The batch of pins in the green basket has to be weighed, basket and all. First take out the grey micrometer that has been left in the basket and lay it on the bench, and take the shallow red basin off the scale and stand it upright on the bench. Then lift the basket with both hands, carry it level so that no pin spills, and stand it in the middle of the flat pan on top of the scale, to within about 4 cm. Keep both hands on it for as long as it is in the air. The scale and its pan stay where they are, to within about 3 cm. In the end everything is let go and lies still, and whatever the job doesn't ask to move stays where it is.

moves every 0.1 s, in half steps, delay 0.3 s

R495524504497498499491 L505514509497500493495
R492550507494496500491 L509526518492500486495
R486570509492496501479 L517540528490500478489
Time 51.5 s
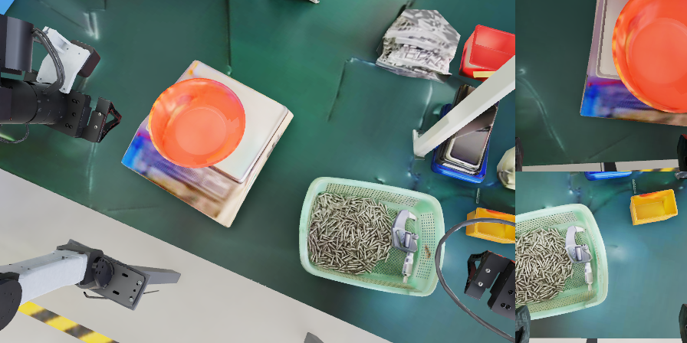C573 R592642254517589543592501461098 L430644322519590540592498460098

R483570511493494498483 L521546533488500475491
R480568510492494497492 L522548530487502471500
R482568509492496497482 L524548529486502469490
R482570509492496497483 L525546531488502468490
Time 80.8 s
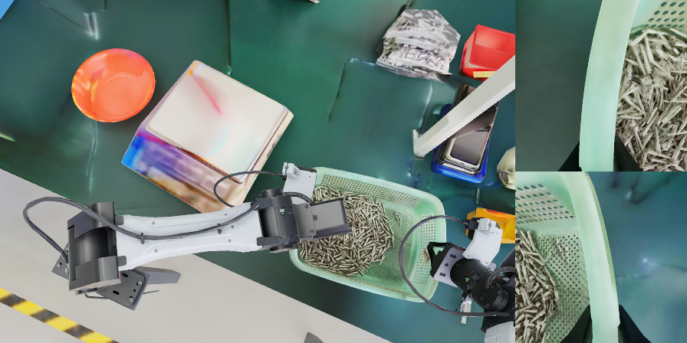C573 R590688268489584552591529472014 L521690286520593530597486480015

R510406531528498483490 L509424522516502485490
R511410530526498484490 L509428518516502485490
R511410530528498483490 L509428518516502485490
R511410530528498483490 L509428518516502485490
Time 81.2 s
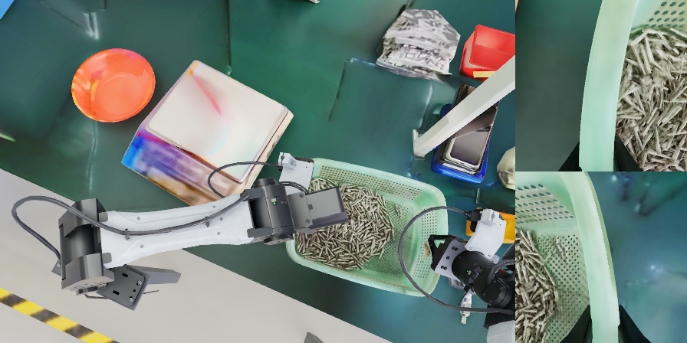C573 R588682270490584553592529472014 L519685288520593530597486480015

R508418527525498486490 L508436514514502486490
R506440521519496488490 L505452507509502490490
R505468513511496494490 L502476499
R505492507505498496490 L502494493
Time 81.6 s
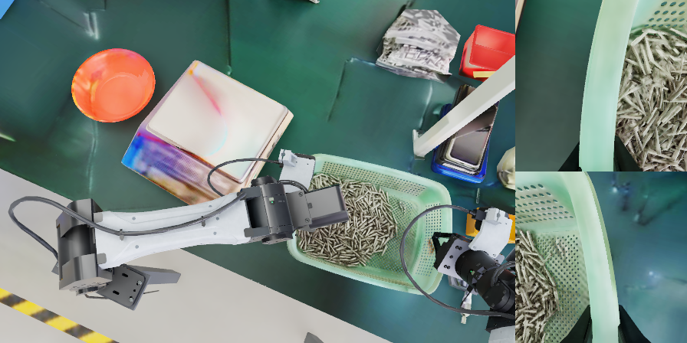C573 R588677272492582557592527473014 L520681290523591535596484479015

R504500505 L501502491
R503500503 L501502491
L501502491
R503502501 L501504491
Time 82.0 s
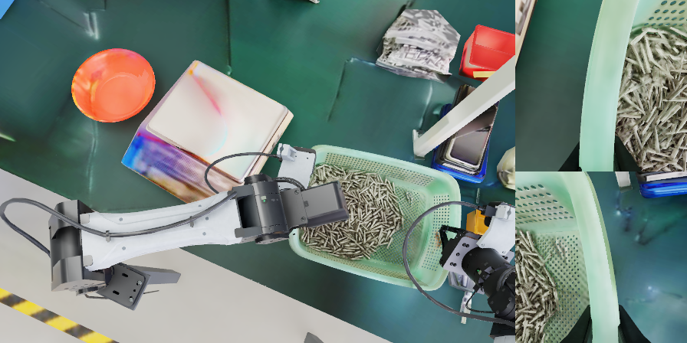C573 R588671274495579562593526475014 L520676291526589539596482479015

L501504491
L502504493
L502504493
L502504493
L500502496
hold
R481504512 L480502516
R461504526498504501490 L462504536498506501490
R441506535498508501490 L442504550499510503490
R432510534497510503490 L434506557500512504490
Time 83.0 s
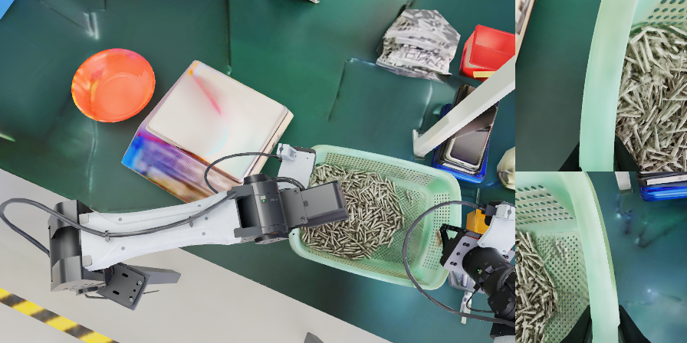C573 R588671274495578562594525476014 L520676291526589538596481479015

R432514528493514505490 L434510557501514504490
R453520511491512504490 L455514539501514504490
R453522511491514504490 L457516538500514506490
R448522520493514503490 L452516548502514506490
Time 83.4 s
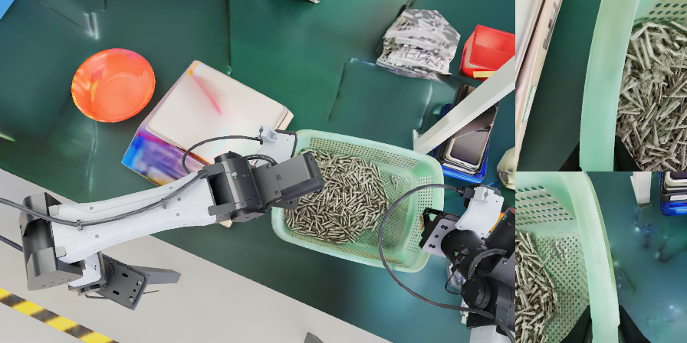C573 R579669282497576565594524476014 L511674300528589536595479478015

R437520530493514503490 L439514560502514506490
R453522522491510504490 L452516544502512506490
R453522522491512504490 L455516545502512506490
R449516528492512501490 L452514553505512502490
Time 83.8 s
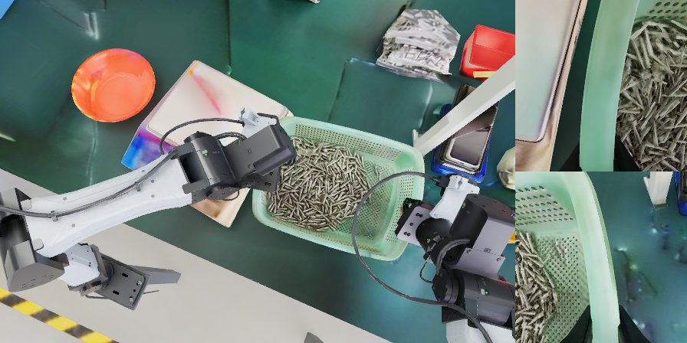C573 R570669287500576565593524472014 L503674307530589534594479474015

R438512539494512500490 L441508563505512502490
R453510529496510500490 L455506549508510503490
R454512526496512500490 L459506550505512502490
R451512527494512500490 L454510554505512502490
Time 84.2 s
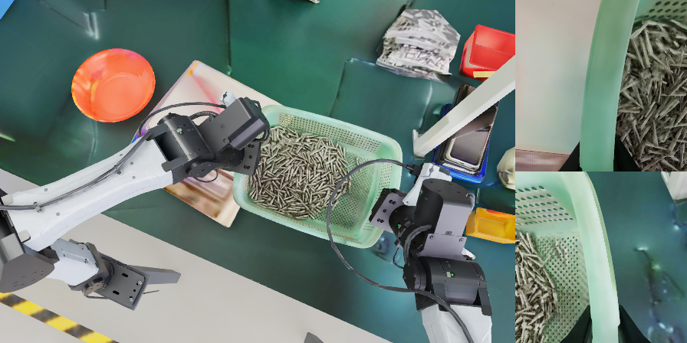C573 R561671292501577564592524468014 L494676314530590531593479471015

R437514537494514500490 L441510565505512502490
R454514526494512500490 L456510547505510502490
R455512523493512498490 L458510548505512502490
R450512526493512498490 L454508554504512500490
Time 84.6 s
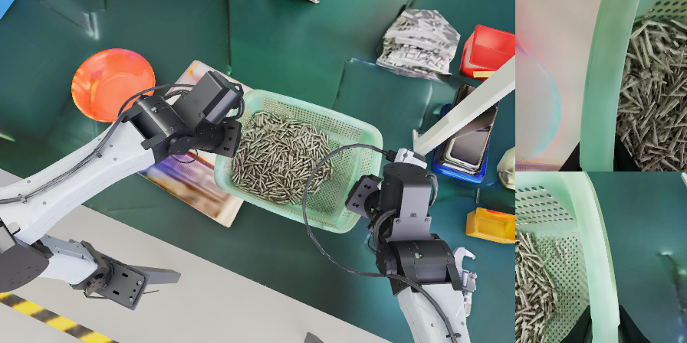C573 R552671298503577564591525466014 L486675323531590530592479467015

R436512535494514500490 L443508564505514502490
R455514522494514500490 L459508550505512502490
R457516521494514500490 L463508550505514502490
R452512525494516500490 L463508559504516500490
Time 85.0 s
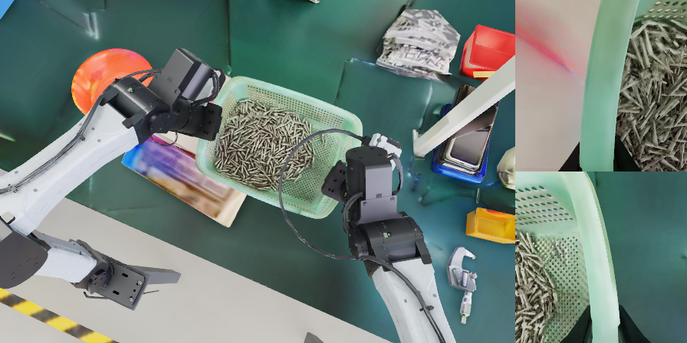C573 R542670305505576564590525463014 L477675331532590530591479465015

R441514535494518500490 L453508573505518502490
R460516524494518500490 L471508560505516502490
R461516521496518500490 L474508561504518500490
R455514523495518498490 L469508565504518500490
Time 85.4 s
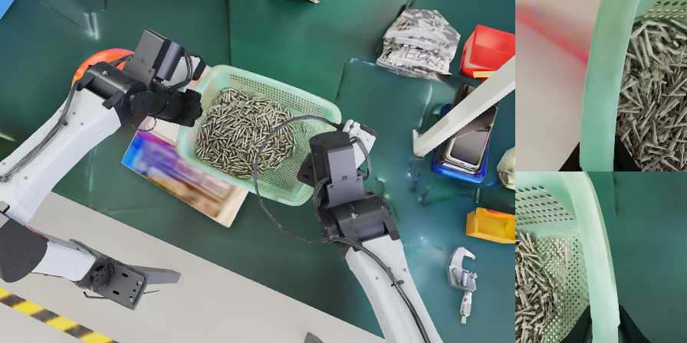C573 R532670311506577564589525462014 L467675338533590529591479463015

R443514535497520497490 L459506578506520500490
R458516525495518498490 L471508560506516500490
R459516522495518498490 L475510559506518500490
R463514521495518498490 L476508561506516498490
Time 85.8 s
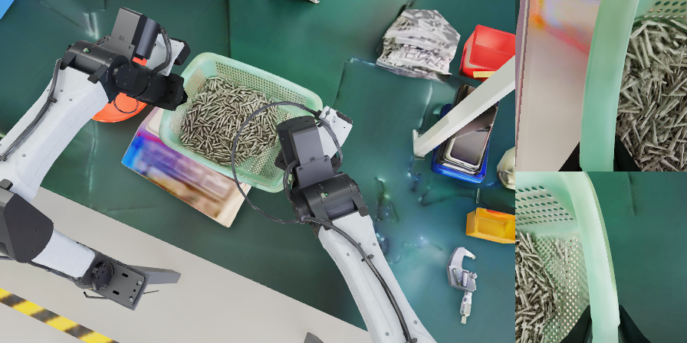C573 R523671316508577563587525458014 L459675346533590527589479460015

R459516526499518496490 L474506568508518499490
R464520518499518498490 L479506557508518499490
R478528509497516497490 L489518545506516500490
R488534502497516497490 L499526537506514498490
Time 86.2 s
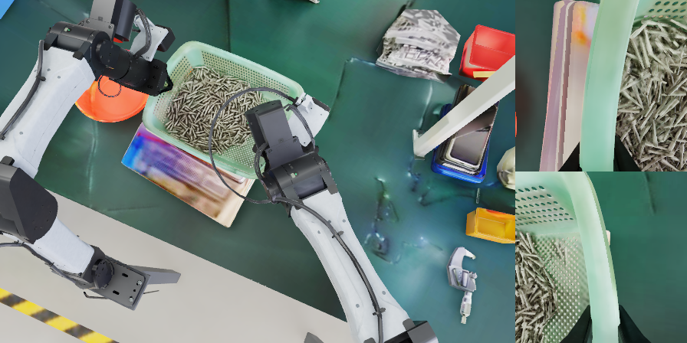C573 R514671322510578562586524455014 L451676353534590525588478458015

R496536500497514497490 L505530530506512498490
R498536501496514495490 L507530529506512498490
R502532499496512495490 L508526527506512498490
R502536495494512496490 L510530522504510499490
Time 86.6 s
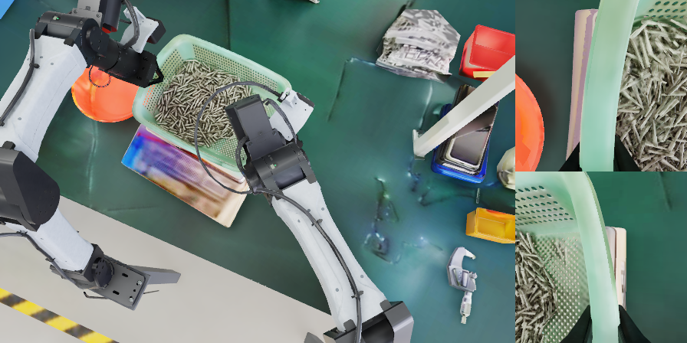C573 R509673325511577562585525453014 L447677358534591525587479456015

R506538493494512496490 L513532518504510499490
R506542493496510495490 L513534517504510499490
R505546492494510496490 L511540513504510499490
R505548485492510497490 L510542509500510500490
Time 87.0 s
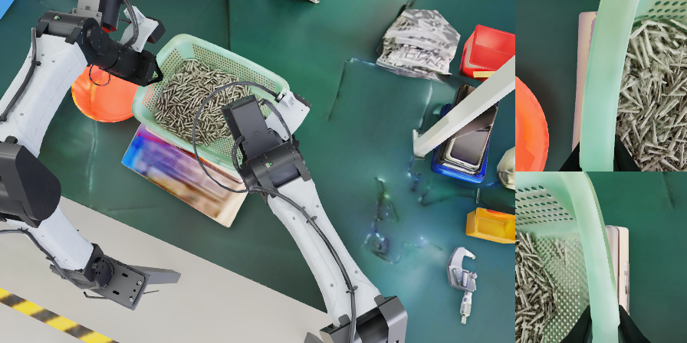C573 R508674326512577563584525453014 L446679359535590525587479455015

R506544483490510497490 L510538505498508501490
R504540483491510499490 L509532507500508500490
R506540483491510499490 L510532505500508500490
R506538483491510499490 L510532505500508500490
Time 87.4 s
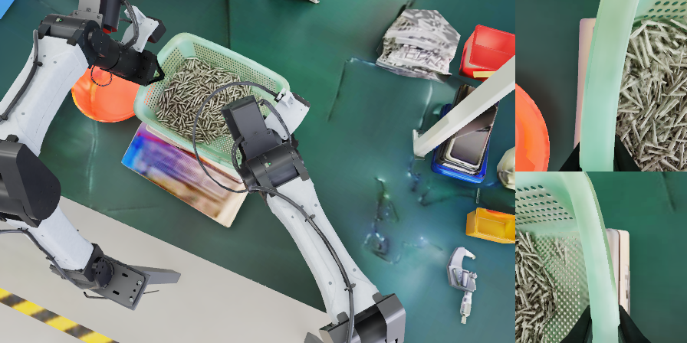C573 R508675327513576564585525453014 L446680360536589527586479454015

R504538483493510498490 L508528505500508500490
R505534485493510498490 L508526505501508502490
R505534485491508499490 L508526503499508503490
R506534487491506499490 L505526502497506503490
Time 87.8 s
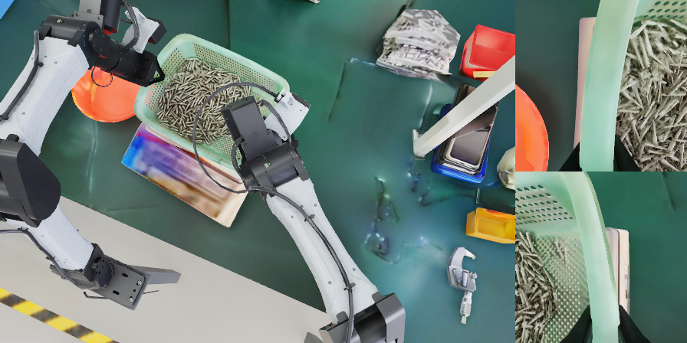C573 R508676327513576563585525453014 L446681360537589527586479454015

R505534490491506499490 L503524501497504503490
R505532492491504499490 L502524499495504504490
R503532492491502499490 L499522496496502506490
R504530494491500499490 L496520495496502506490
